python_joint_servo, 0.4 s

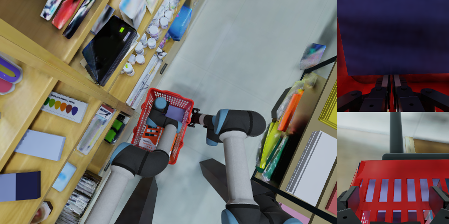R joints -199 26 74 -202 -52 109, 514 -180 -571, 35 53 -77, -83 55 1, 73. L joints -218 30 24 -144 -78 85, 659 33 -604, 11 17 -98, -84 54 0, 4. Camera 431 -7 889, 10 -3 -99, -27 -96 0
right.servo_j([-3.481, 0.460, 1.293, -3.519, -0.904, 1.895])
right.gripper.move(0.073)
left.servo_j([-3.799, 0.532, 0.423, -2.511, -1.364, 1.486])
left.gripper.move(0.004)

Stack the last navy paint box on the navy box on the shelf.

left.servo_j([-3.792, 0.557, 0.384, -2.493, -1.403, 1.545])
left.gripper.move(0.017)
